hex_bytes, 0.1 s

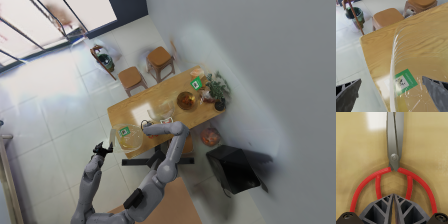R -165 1380 50, 0 100 0, 94 0 35, 0. L -489 1102 -60, -3 73 68, 100 3 1, 70. Camera 1402, 0 98 17, 100 0 0

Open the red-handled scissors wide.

8017FE80D800800800FFF800800800800800800273
